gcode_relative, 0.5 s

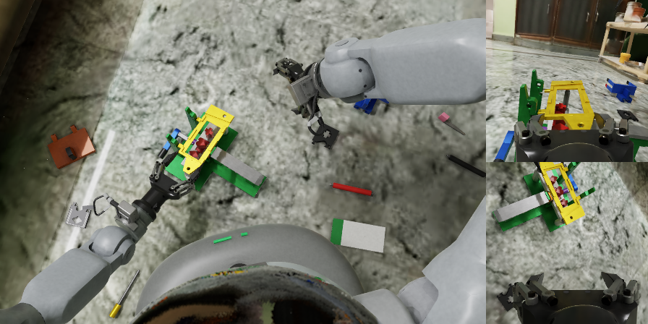R 484 -176 330, 31 22 -92, 88 31 37, 89. L 421 75 152, 66 -71 -26, -68 -71 18, 76. Camera 115 -5 1261, 24 -5 -97, -20 -98 0

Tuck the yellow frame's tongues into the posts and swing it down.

T1 G91 G1 X0.0 Y0.0 Z0.0 A0.0 B0.0 C0.0 S89.1
T2 G91 G1 X0.3 Y1.5 Z-1.5 A-1.0 B0.6 C0.0 S35.1
